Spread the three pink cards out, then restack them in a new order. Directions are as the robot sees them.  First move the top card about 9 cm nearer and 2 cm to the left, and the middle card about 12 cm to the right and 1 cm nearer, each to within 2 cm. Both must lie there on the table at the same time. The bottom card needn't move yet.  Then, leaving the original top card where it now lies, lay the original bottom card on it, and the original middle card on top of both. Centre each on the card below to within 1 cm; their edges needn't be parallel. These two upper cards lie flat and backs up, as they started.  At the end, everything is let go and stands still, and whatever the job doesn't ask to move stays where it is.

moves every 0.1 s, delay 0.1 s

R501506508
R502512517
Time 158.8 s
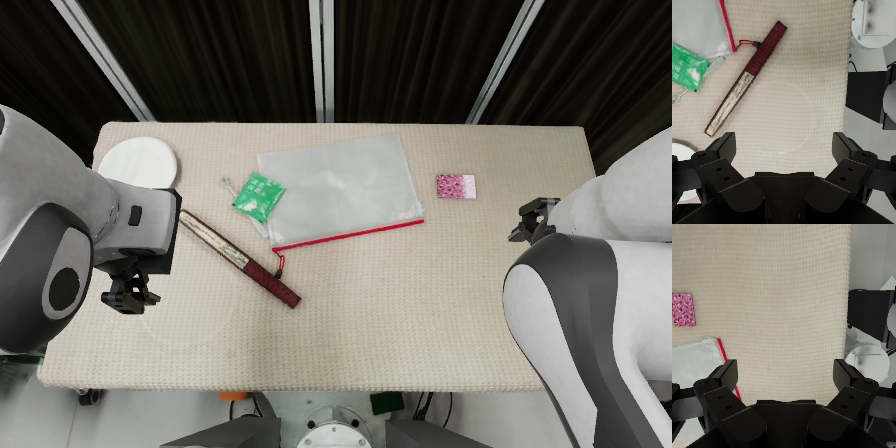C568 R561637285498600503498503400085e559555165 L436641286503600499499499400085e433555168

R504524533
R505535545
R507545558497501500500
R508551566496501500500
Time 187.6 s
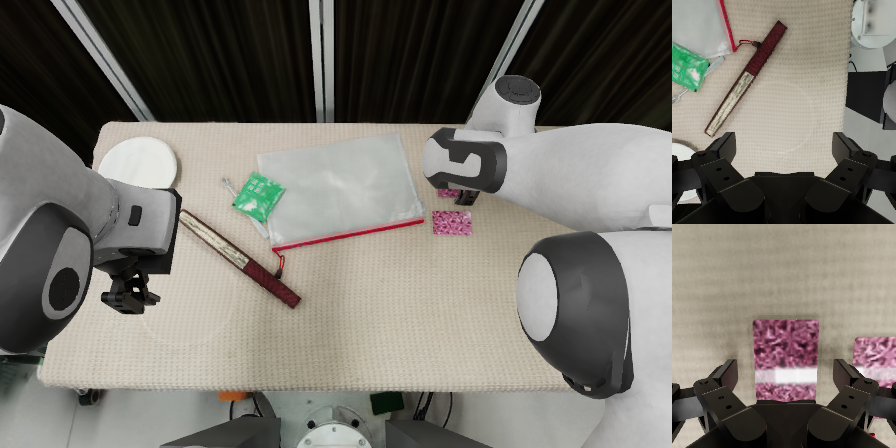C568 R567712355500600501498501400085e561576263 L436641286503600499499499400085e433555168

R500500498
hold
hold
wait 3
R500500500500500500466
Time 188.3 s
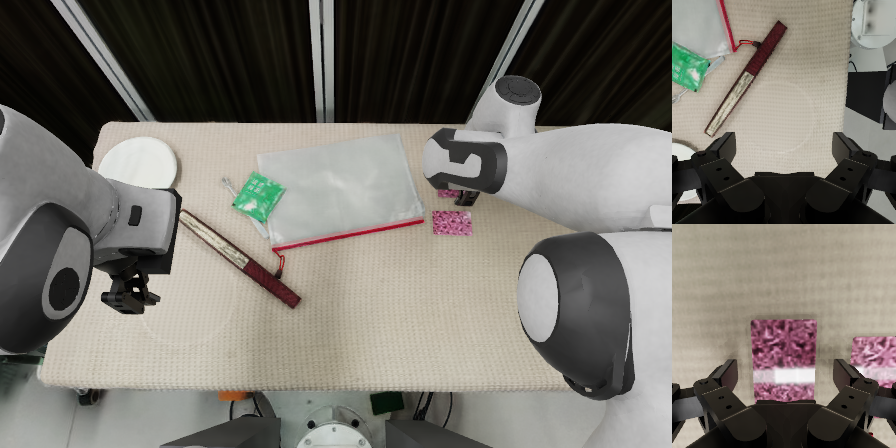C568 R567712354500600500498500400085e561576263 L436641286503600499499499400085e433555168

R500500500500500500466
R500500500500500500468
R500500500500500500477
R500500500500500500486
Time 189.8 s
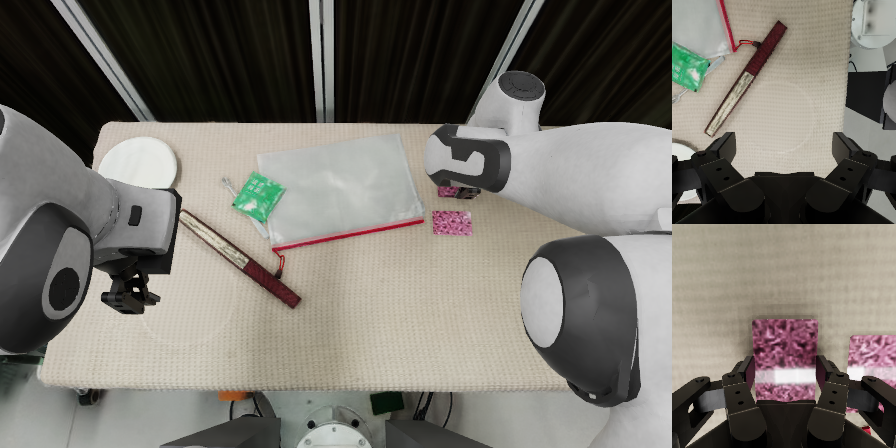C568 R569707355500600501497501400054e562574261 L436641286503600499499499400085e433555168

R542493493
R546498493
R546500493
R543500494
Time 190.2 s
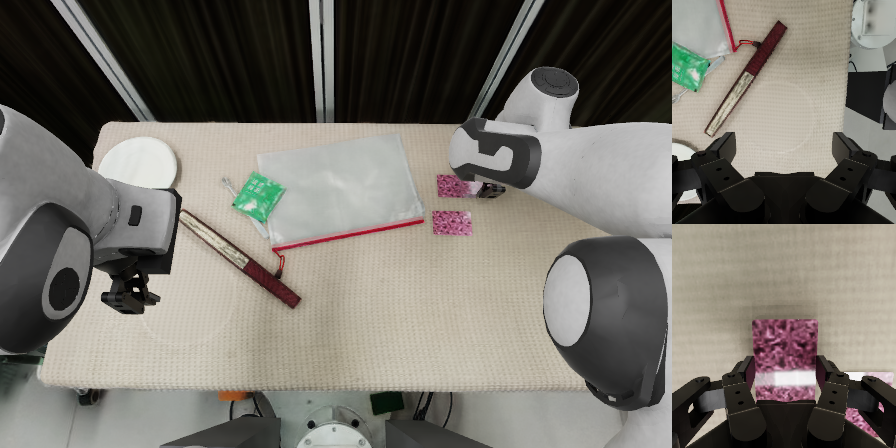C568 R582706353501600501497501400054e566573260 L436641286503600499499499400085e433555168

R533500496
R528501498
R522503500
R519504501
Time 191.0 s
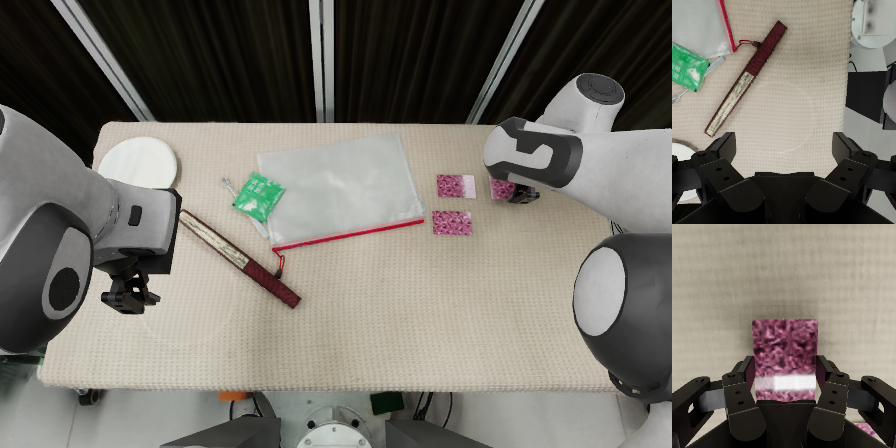C568 R595706351501600501497501400054e571573259 L436641286503600499499499400085e433555168

R506513506
R505514507
R505515508
R506514509
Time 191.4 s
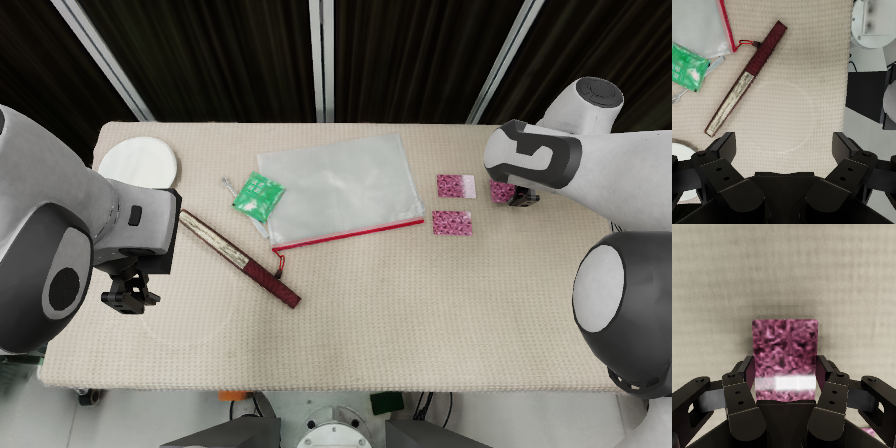C568 R596708350500600499497499400054e571574260 L436641286503600499499499400085e433555168

R506513510
R506511511
R506509512
R506508512
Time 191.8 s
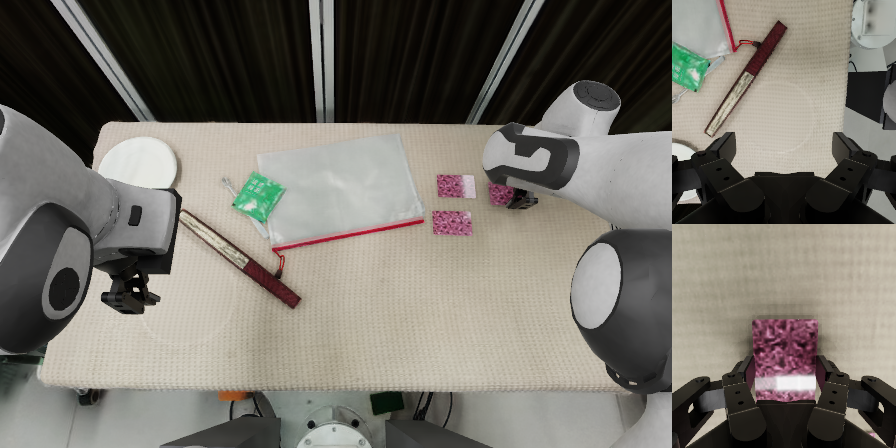C568 R596710349500600499497499400054e572575261 L436641286503600499499499400085e433555168

R506507513
R505507511
R504506508
R501504504
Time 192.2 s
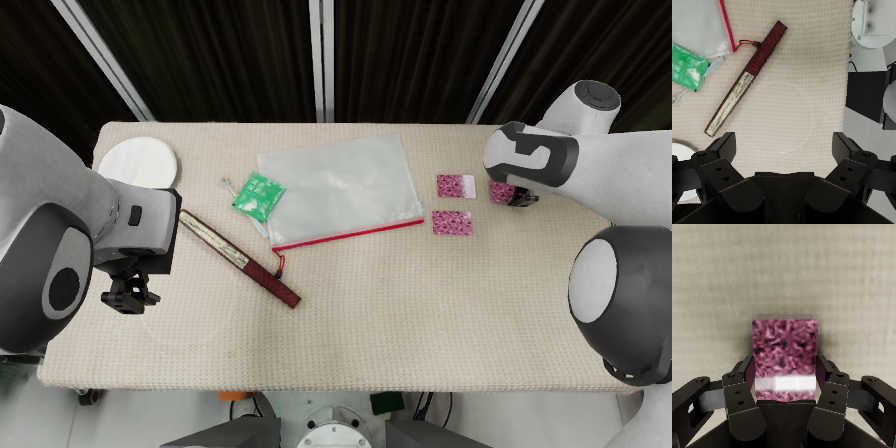C568 R597711352500600500498500400054e572576262 L436641286503600499499499400085e433555168

hold
R498499500
R498498499
R498498498
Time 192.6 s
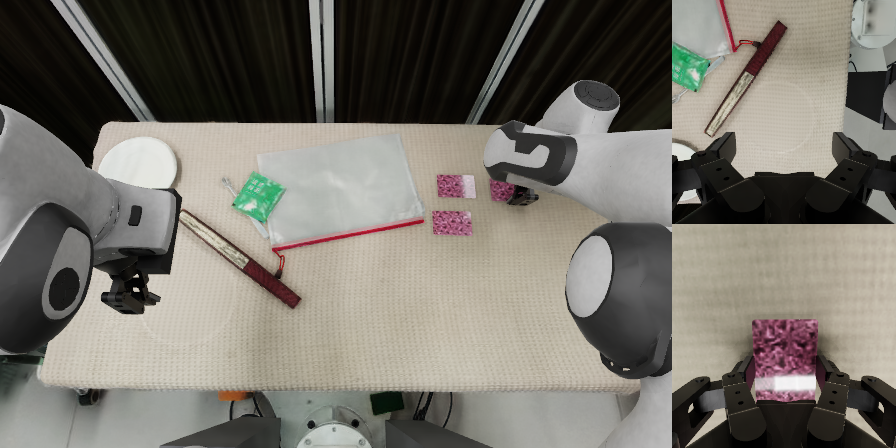C568 R597712353500600500498500400054e573577263 L436641286503600499499499400085e433555168

R498498498
R499498498
R499498498
R500498498
R500498498
R500498498
R500498498
R500498498
R500498498
R499498498
R499498498
R499499498
R499499498
R499500497
R499500498
hold
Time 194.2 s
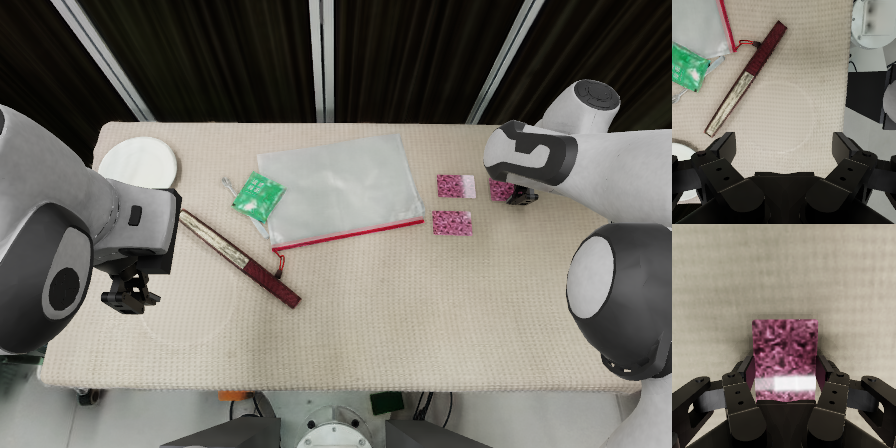C568 R597712352500600500498500400054e573577263 L436641286503600499499499400085e433555168

hold
hold
hold
R500500500500500500531
R500500500500500500531
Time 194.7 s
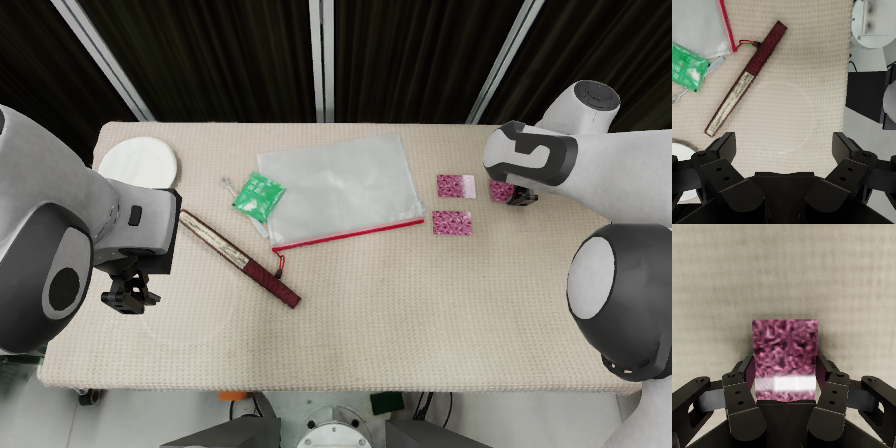C568 R597712352500600500498500400054e573577262 L436641286503600499499499400085e433555168

R500499500500500500531
R500499500500500500522
R500494500500500500514
R500490500499500500506
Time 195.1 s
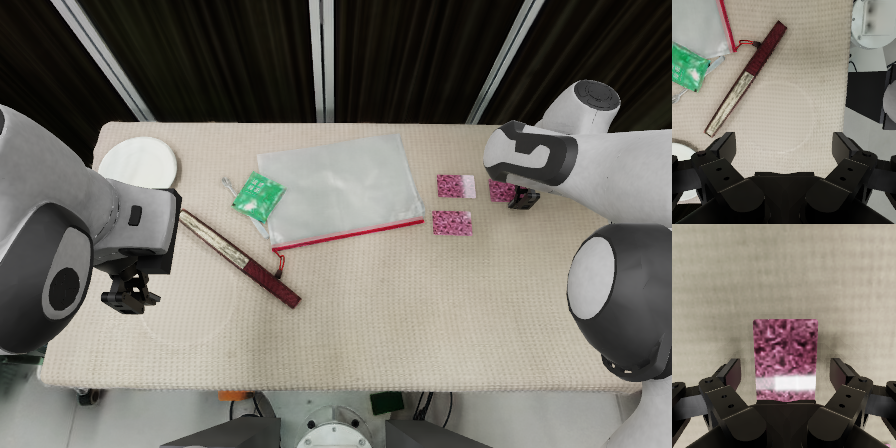C568 R597711352500600501498501400085e572576262 L436641286503600499499499400085e433555168

R494485500
R489481500
R474485501
R462490502
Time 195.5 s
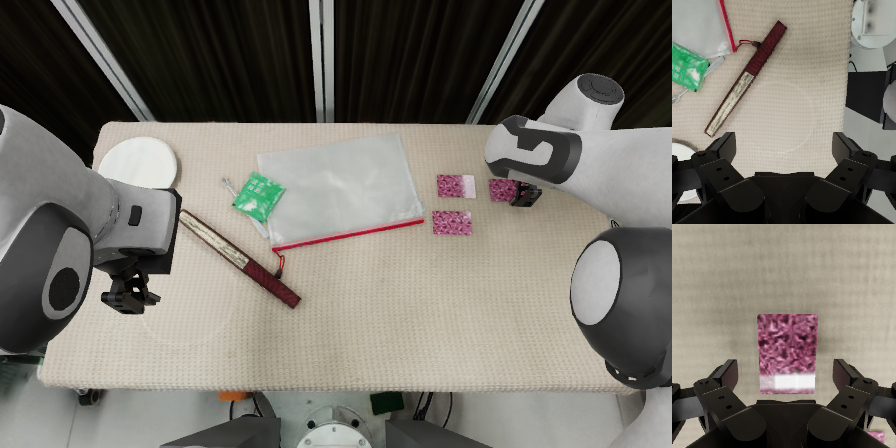C568 R595707353499600501499501400085e571575261 L436641286503600499499499400085e433555168

R461496501
R457500501
R456501501
R458501502
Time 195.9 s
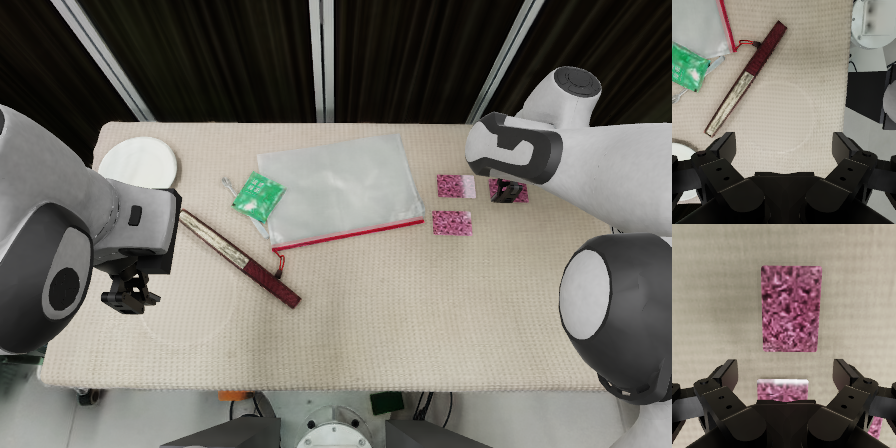C568 R582706354498600500499500400085e567573260 L436641286503600499499499400085e433555168

R470500502
R475501502
R480503502
R482504501
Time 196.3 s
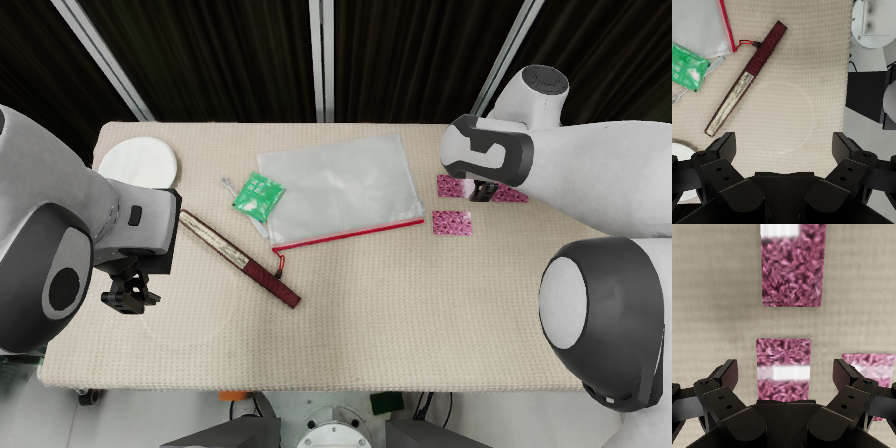C568 R572706354498600500499500400085e564573260 L436641286503600499499499400085e433555168

R486504501
R491508502
R495510502
R498513503501501497500
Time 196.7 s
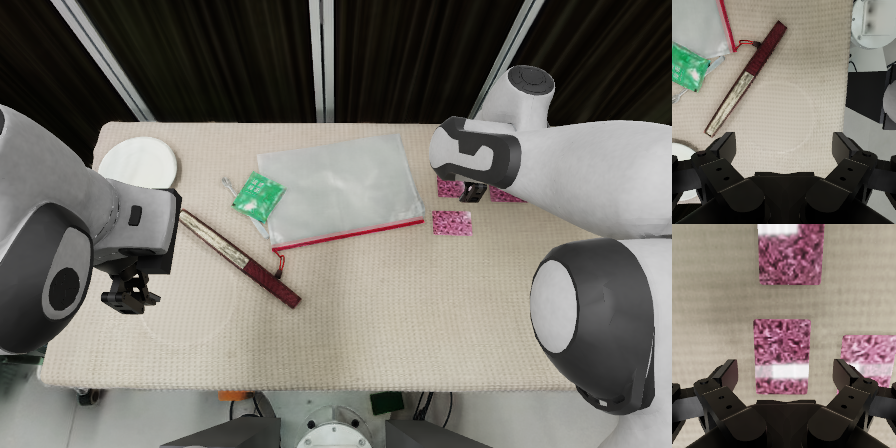C568 R568707354498600499499499400085e562573261 L436641286503600499499499400085e433555168

R499513504501501497500
R500515505501501497500
R500517506501501497500
R501516507501501497500
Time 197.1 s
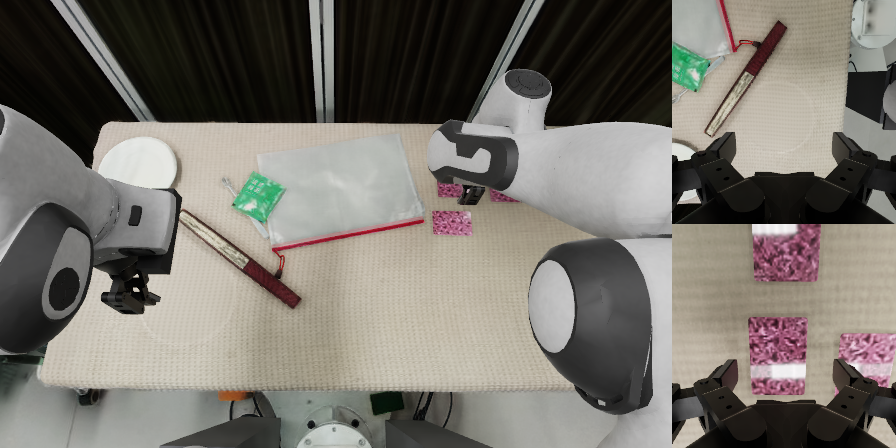C568 R567708353498600499499499400085e562573261 L436641286503600499499499400085e433555168

R501515507501501497500
R501514507501501497500
R501512508501501497500
R501511508502501497500
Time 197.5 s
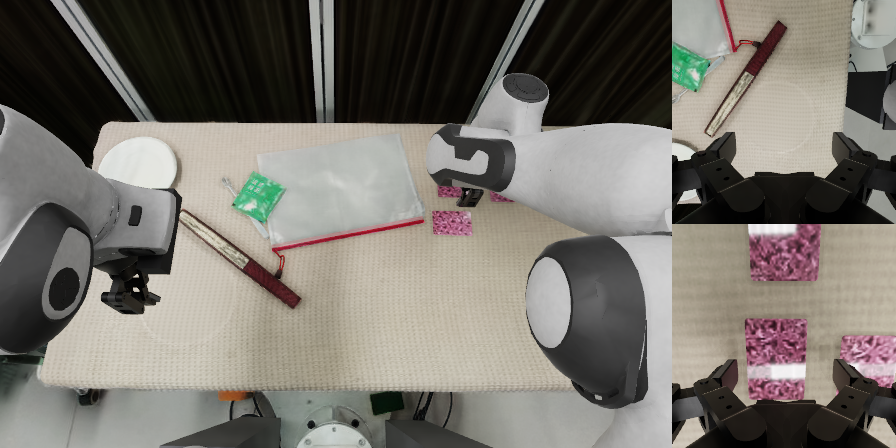C568 R567710353498600499499499400085e562574262 L436641286503600499499499400085e433555168

R501509508502501497500
R501509508501501497500
R501509507
R501509507
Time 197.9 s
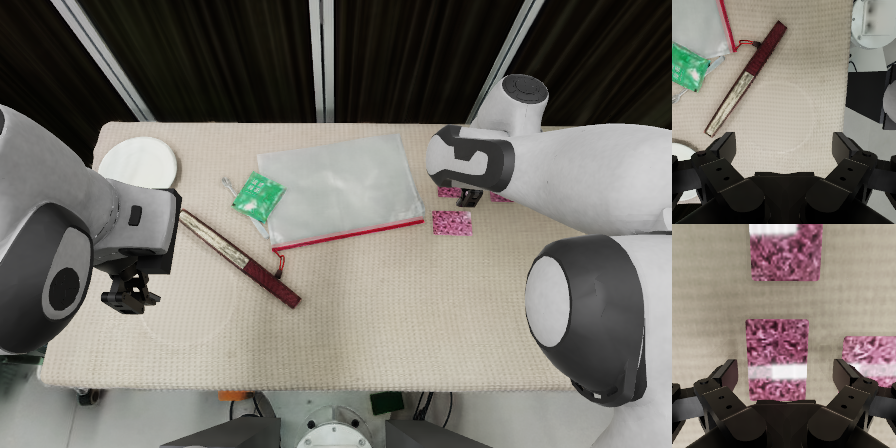C568 R567710353498600499498499400085e562575262 L436641286503600499499499400085e433555168

R501508507
R502506507
R503503506
R503500505
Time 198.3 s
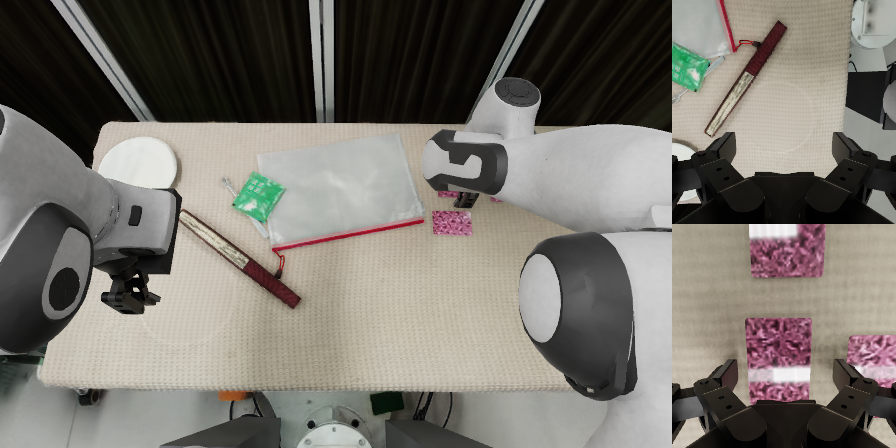C568 R567713354500600500498500400085e561576263 L436641286503600499499499400085e433555168

R502499503
R501498501
hold
R499499498
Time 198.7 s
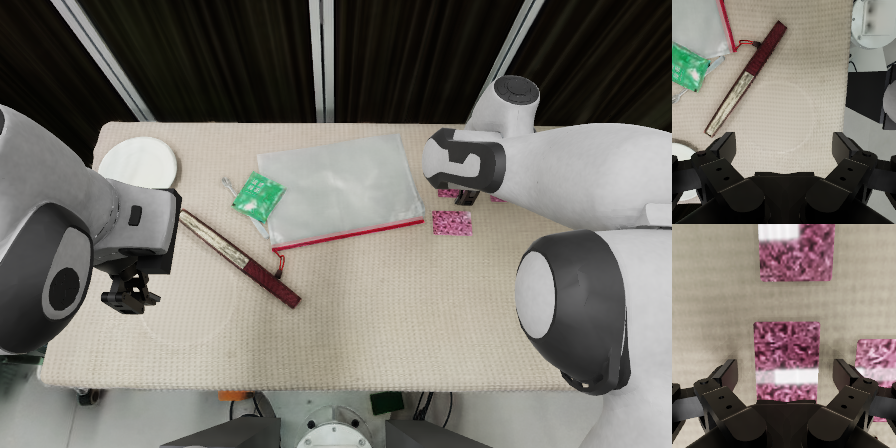C568 R568712355501600500498500400085e561577264 L436641286503600499499499400085e433555168

R499500498
R499500498
R500500498
R500500498
R500500498
R500500498
R500499498
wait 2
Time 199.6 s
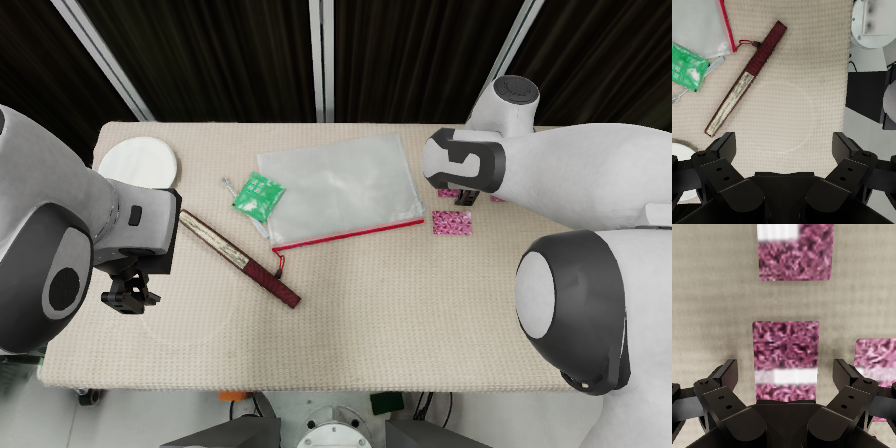C568 R567713355500600500498500400085e561577264 L436641286503600499499499400085e433555168

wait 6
R500499499500500501478
R500500499500500501478
R500500499500500501478
R500500499501500501487
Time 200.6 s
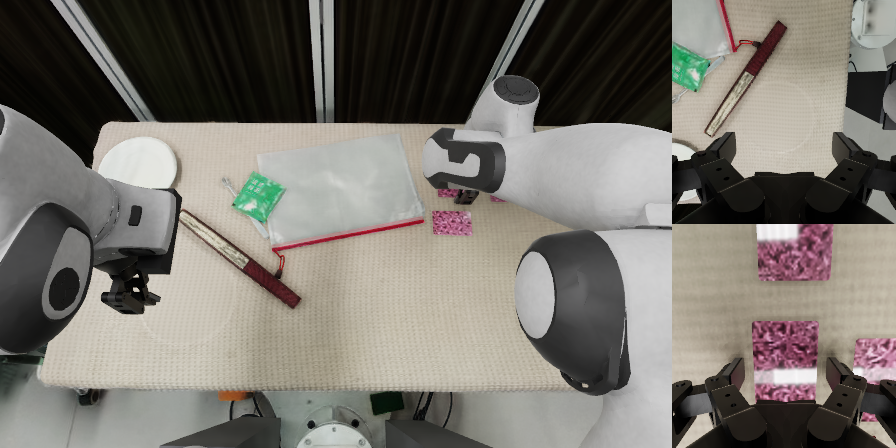C568 R567713355500600500498500400064e561577264 L436641286503600499499499400085e433555168

R500500499501500501492
hold
R499501499500500501494
R499501499
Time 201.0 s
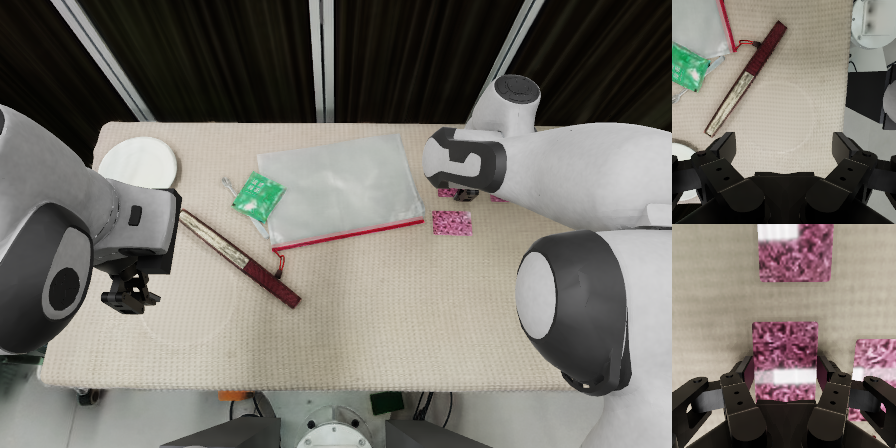C568 R568712355500600500498500400056e561576264 L436641286503600499499499400085e433555168

R499501499500500501495
R499502499
R499502499
R499502499
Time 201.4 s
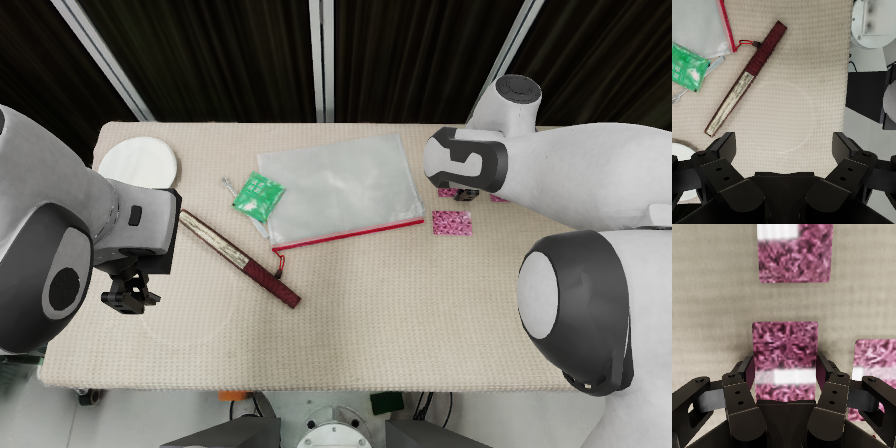C568 R568712355500600500497500400054e562576263 L436641286503600499499499400085e433555168

R499502499
R499502499
R499502499
R499502499
R499502499
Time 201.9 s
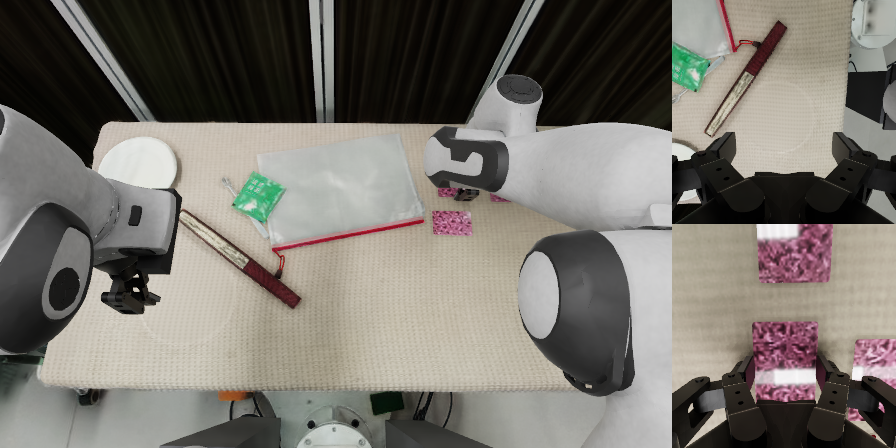C568 R568712355500600500497500400054e562576263 L436641286503600499499499400085e433555168

R499502499
R499502499
R499502499
R499498499500499500488
R499494499
R498486498
R498478497
R496475483
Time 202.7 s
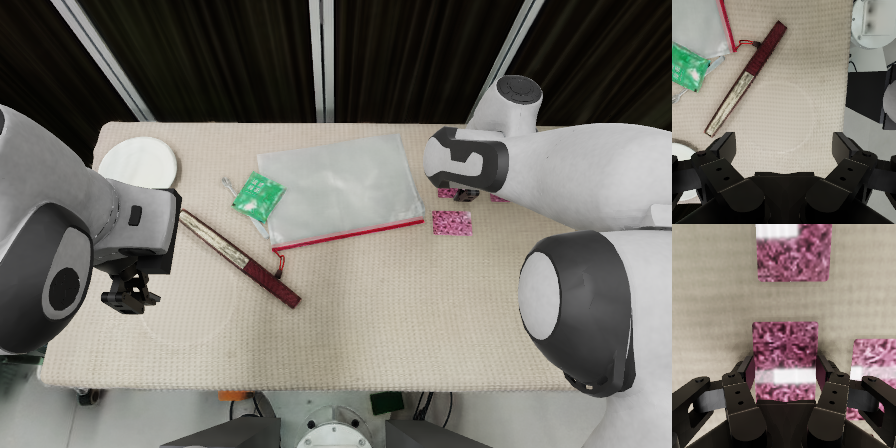C568 R567712354499600500498500400054e562575262 L436641286503600499499499400085e433555168

R494474470
R494478470
R493483464
R493487464
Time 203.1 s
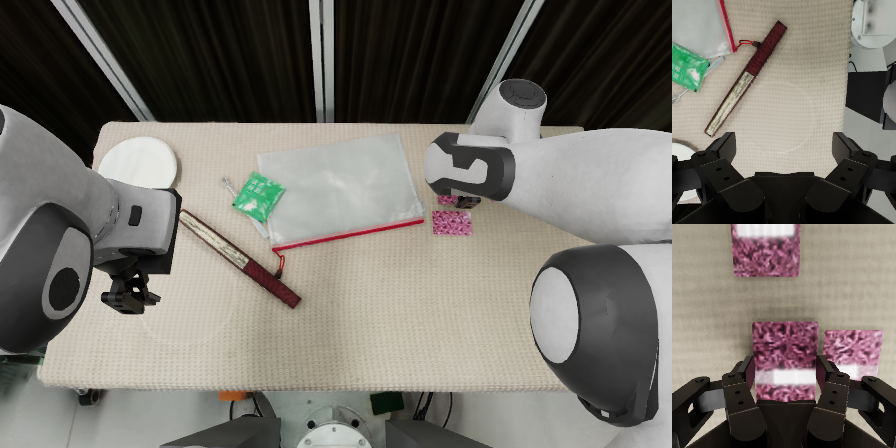C568 R566708346499600498499498400054e561570258 L436641286503600499499499400085e433555168

R492490465
R494490473
R494492478502501499490
R495493484503502498490
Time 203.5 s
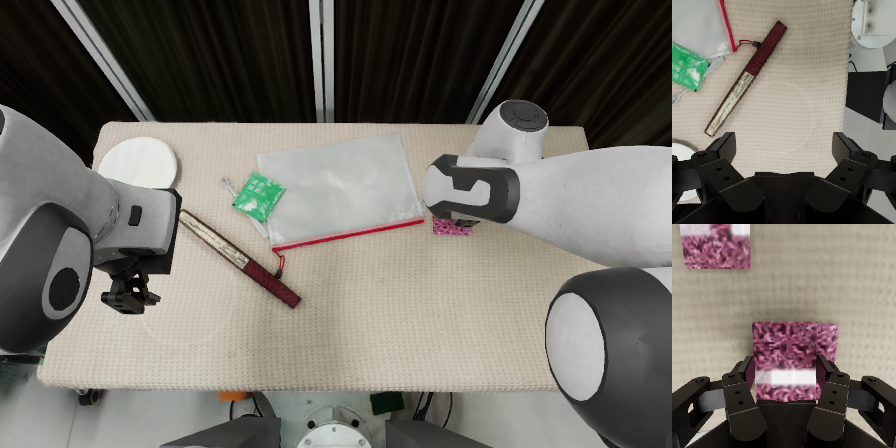C568 R564708336499600498499498400054e561566253 L436641286503600499499499400085e433555168

R495495487503502498490
R496495492503502498490
R497496497502502499490
R498498501502503499490
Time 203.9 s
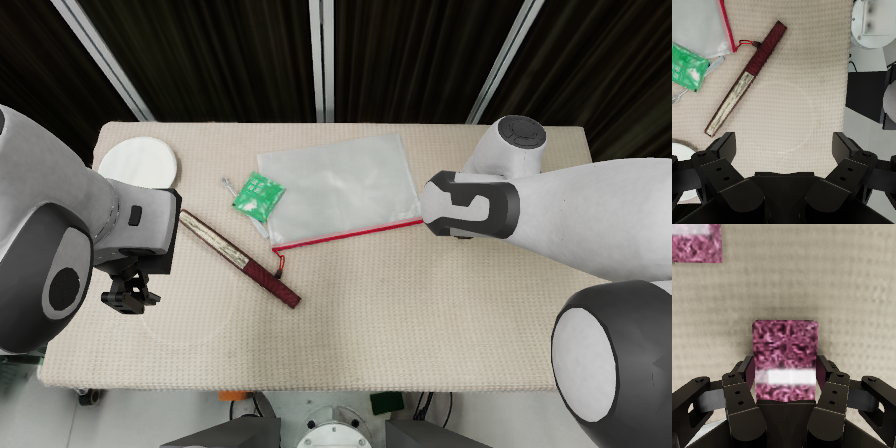C568 R563709331499600498500498400054e561564251 L436641286503600499499499400085e433555168

R499499504502503499490
R499498506502502499490
R499500507502502498490
R499501508502502498490
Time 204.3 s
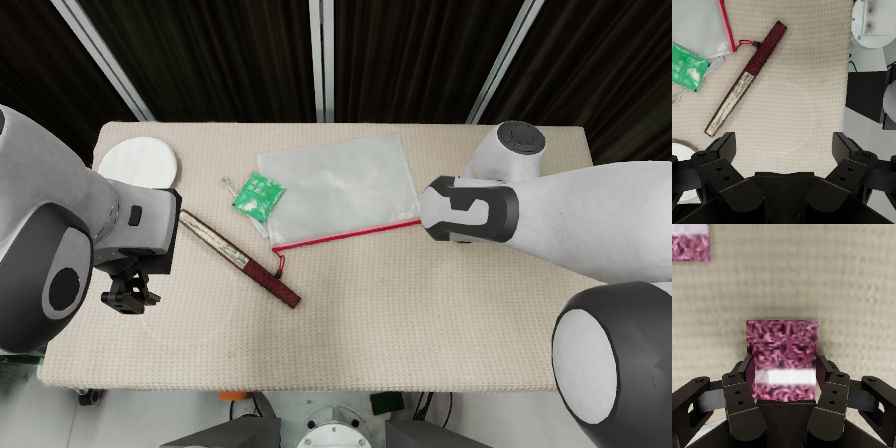C568 R563710330499600498499498400054e561564251 L436641286503600499499499400085e433555168

R499502509503502498490
R499503509502502498490
R499503509502502498490
R500502510502502499490
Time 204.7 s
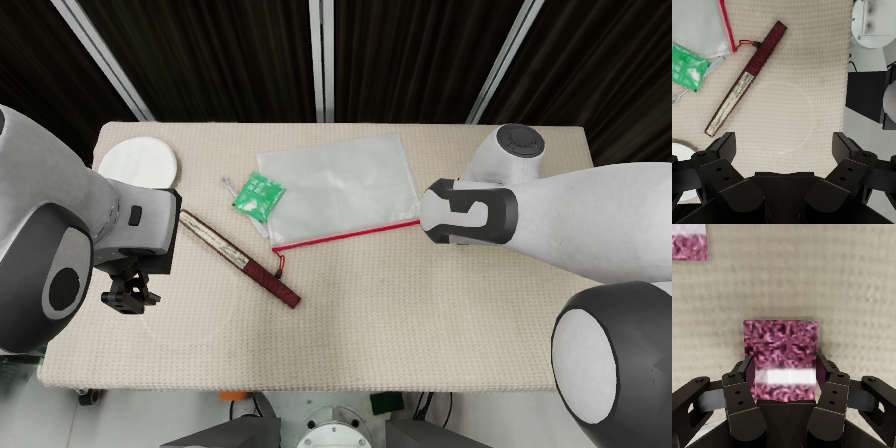C568 R563711329499600498499498400054e561564251 L436641286503600499499499400085e433555168

R500501511502502499490
R500500511502502499490
R500499511502502499490
R500499511502502499490
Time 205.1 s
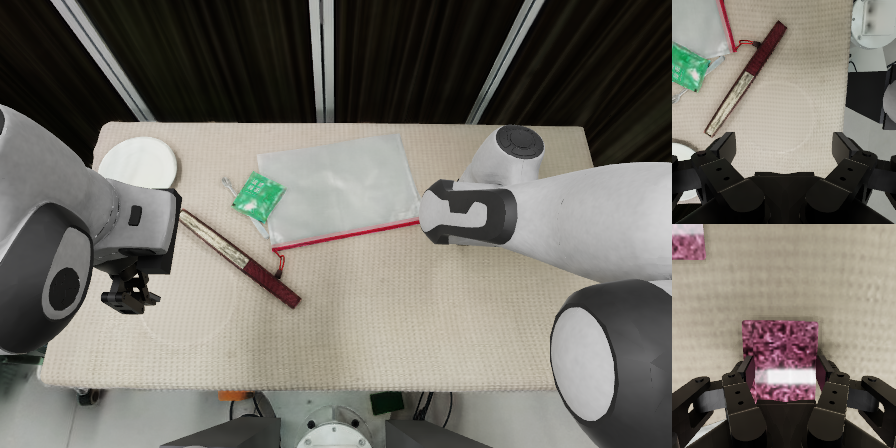C568 R563711330499600499499499400054e561564251 L436641286503600499499499400085e433555168

R500500510502502499490
R499500508
R500500506
R500501504
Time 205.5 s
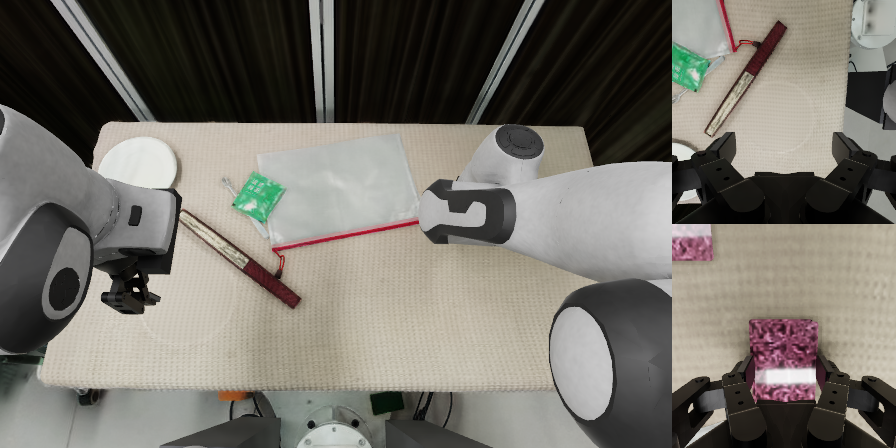C568 R563711331499600500498500400054e560565251 L436641286503600499499499400085e433555168

R501501503
R502501501
hold
hold
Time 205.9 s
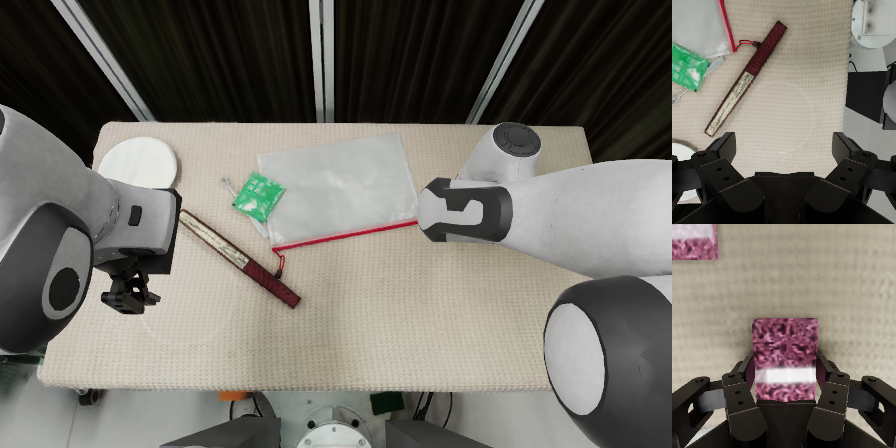C568 R563711332499600501497501400054e560565252 L436641286503600499499499400085e433555168

hold
hold
hold
hold
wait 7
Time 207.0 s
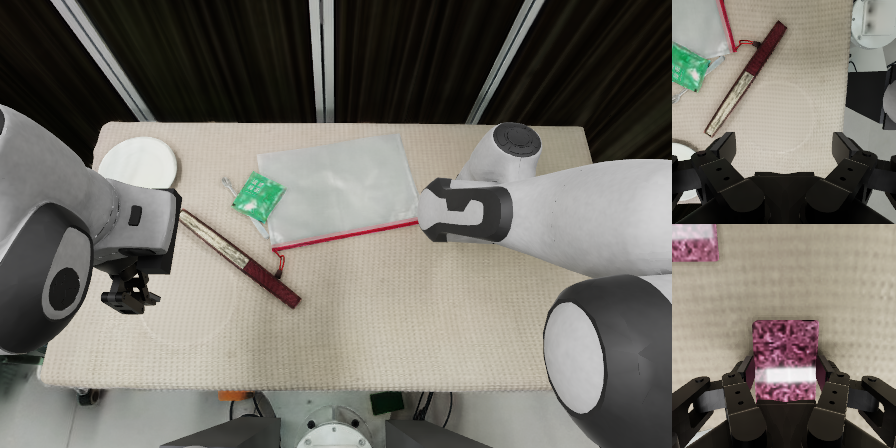C568 R563711332500600501498501400054e560565252 L436641286503600499499499400085e433555168

R500499499499500500531
R500498499499500500531
R500498499499500500531
R500498499499501500522
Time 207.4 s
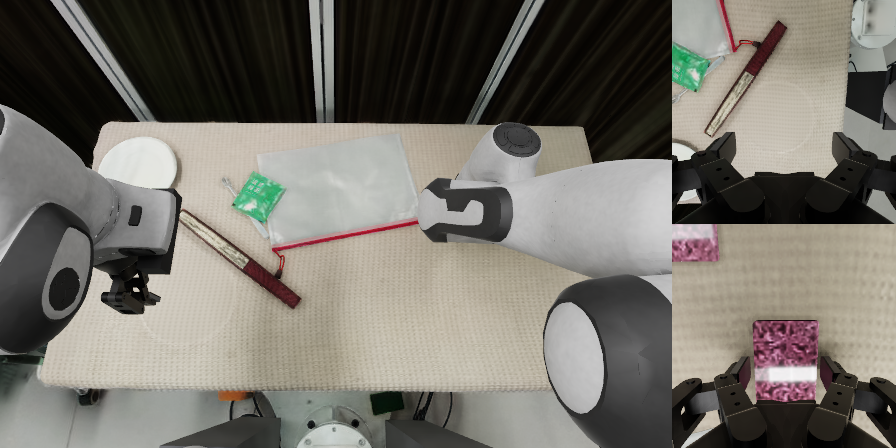C568 R563711332500600501498500400071e560565252 L436641286503600499499499400085e433555168

R500493499499501500514
R500488500500501500505
R505482503
R510478505
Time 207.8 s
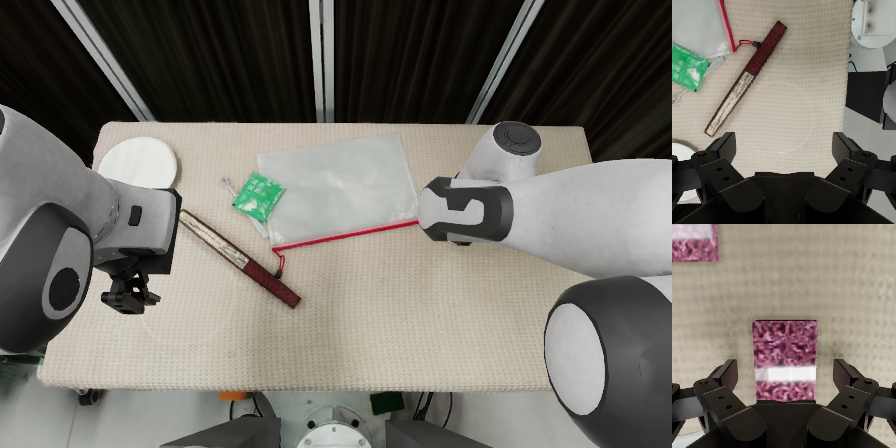C568 R563710332500600500498500400085e560565251 L436641286503600499499499400085e433555168

R522481511
R533487517
R535493517
R540498520
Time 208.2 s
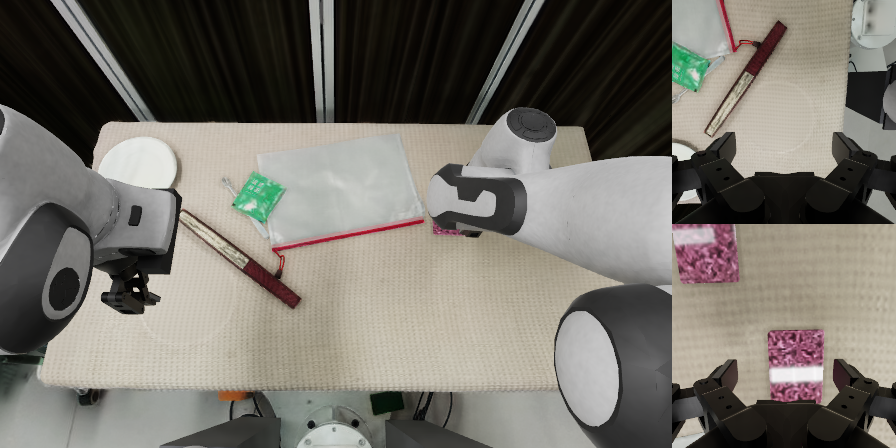C568 R569704336500600501495501400085e562564250 L436641286503600499499499400085e433555168

R541503522
R542506525499497501500
R543508528499497501500
R544509529499497501500
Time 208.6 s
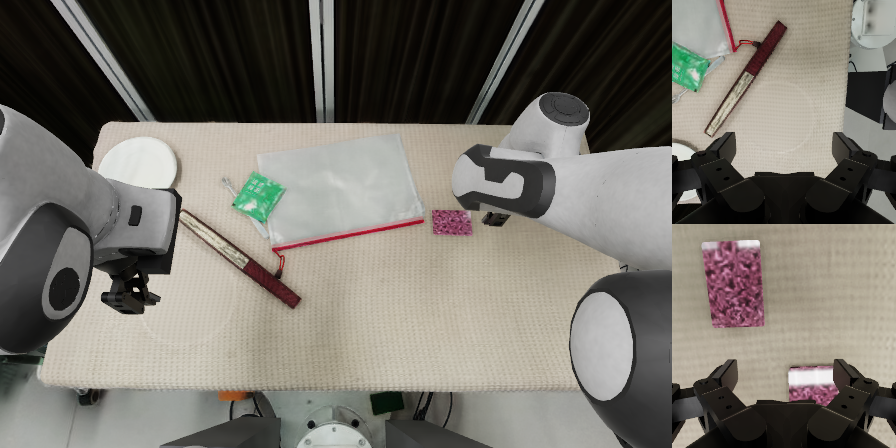C568 R581703342501600501495501400085e565566252 L436641286503600499499499400085e433555168

R541509529
R530508523
R524511520
R520512518
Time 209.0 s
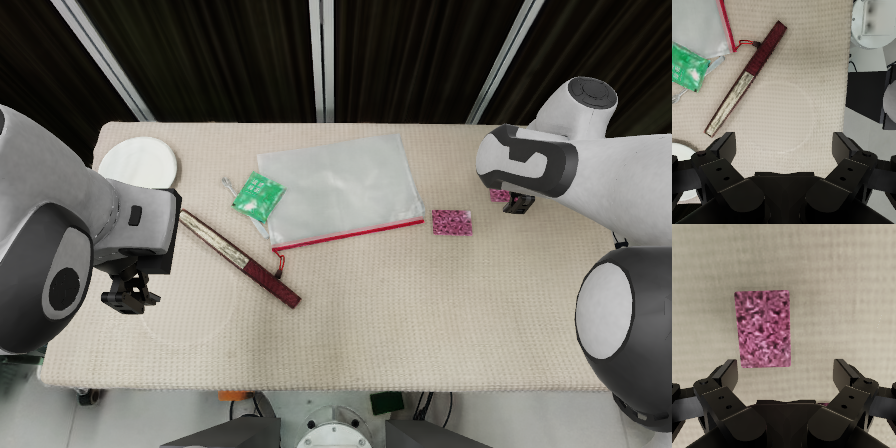C568 R592703348501600500495500400085e569570256 L436641286503600499499499400085e433555168

R518513516
R515512513
R511514510
R507516508
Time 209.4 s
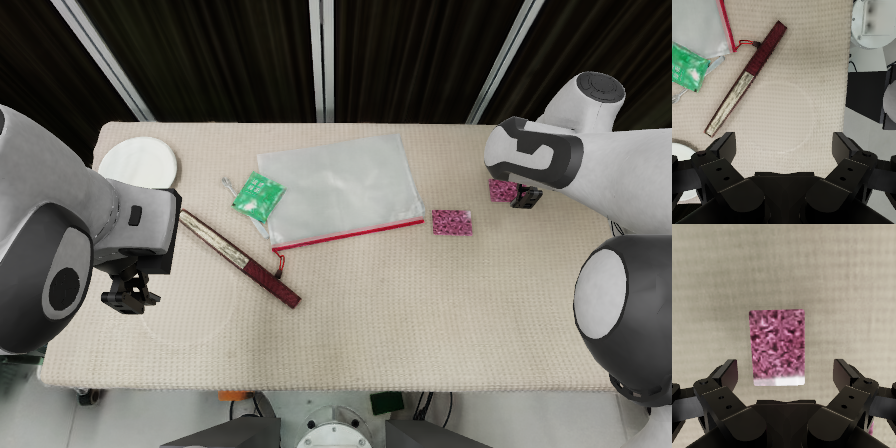C568 R596705351501600500496500400085e571573259 L436641286503600499499499400085e433555168

R504517506
R503515505
R502515505
R502514505
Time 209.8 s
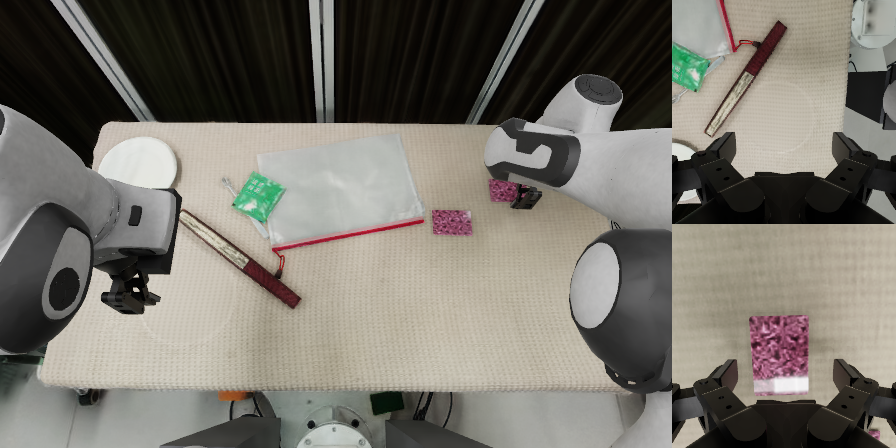C568 R597709351501600499496499400085e572575261 L436641286503600499499499400085e433555168

R502512506
R502512506
R502511506502498502500
R502510506502498502500
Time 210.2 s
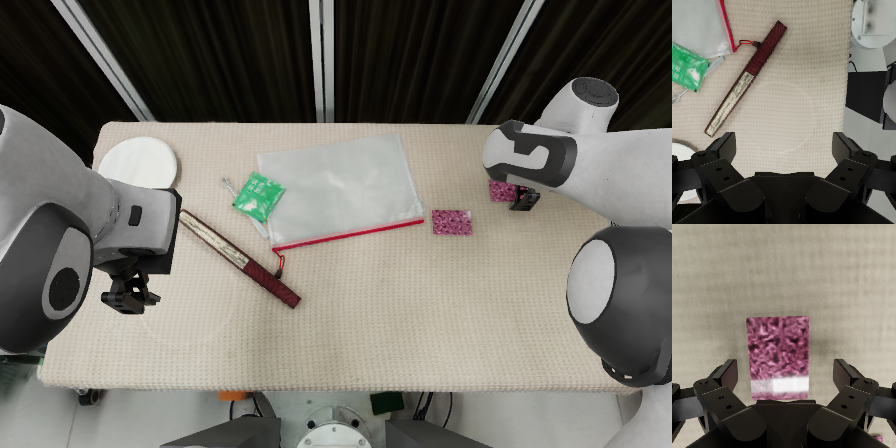C568 R597710351501600498496498400085e572576262 L436641286503600499499499400085e433555168

R502508506502498502500
R502507507503498501500
R502506507503498501500
R502506507503498501500
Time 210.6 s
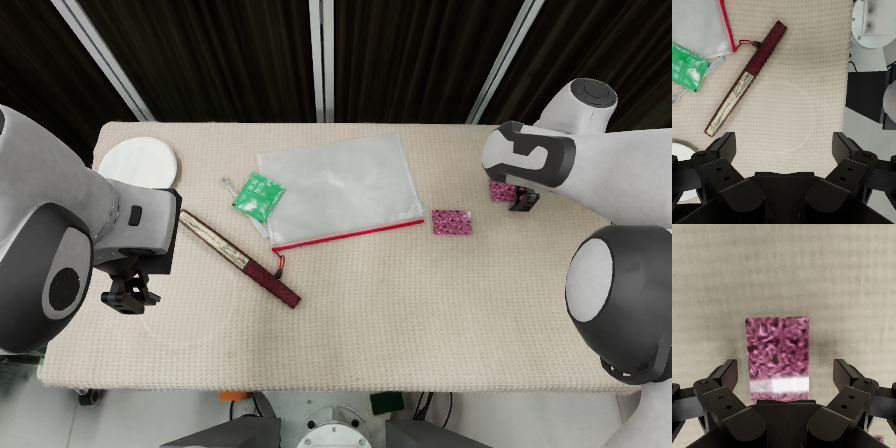C568 R597711351501600498496499400085e572576262 L436641286503600499499499400085e433555168

R502506505
R501505503
R500503502
R499501502
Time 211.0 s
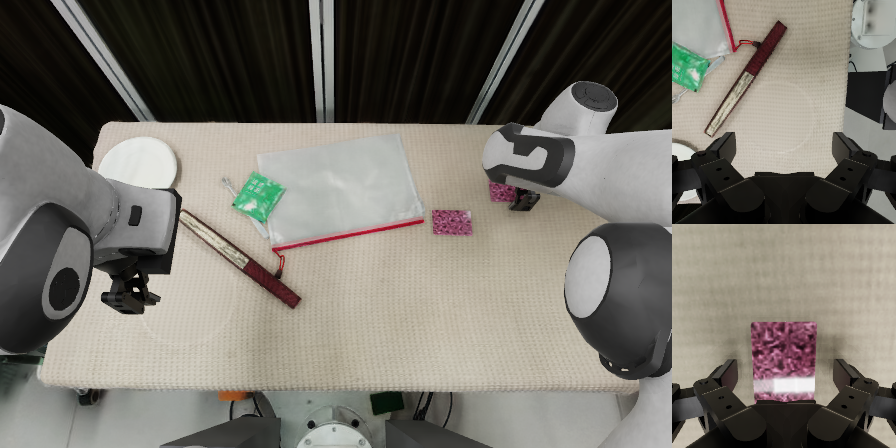C568 R598713352501600500498500400085e572577263 L436641286503600499499499400085e433555168

R498499501
R498498501
R498498500
hold
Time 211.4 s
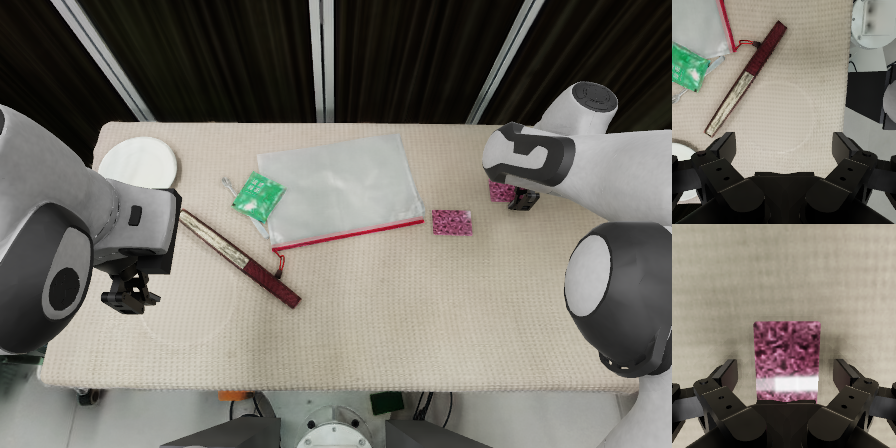C568 R597713353500600501498501400085e573578263 L436641286503600499499499400085e433555168

R500499498
R500499498
R500499498
R500499498
R500499498
R500499498
R500499498
R500499498
R499499498
R499499498
R499499498
R499499498
R499499498
R499499498
R499499498
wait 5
